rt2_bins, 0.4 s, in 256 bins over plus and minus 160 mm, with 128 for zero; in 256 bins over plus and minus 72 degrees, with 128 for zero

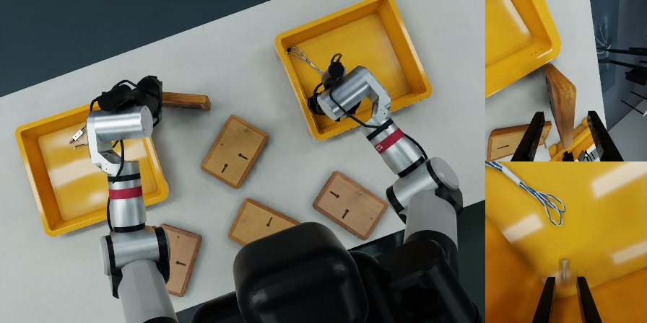R 369 -285 22, 1 0 -100, -46 -89 -1, 25. L 535 129 125, 32 -28 -91, 83 -38 41, 59. Camera 253 -4 1294, 5 -1 -100, -34 -94 -1

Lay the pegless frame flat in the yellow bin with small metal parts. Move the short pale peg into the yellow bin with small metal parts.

0 128 128 124 128 128 128 255 120 131 118 128 128 128 255
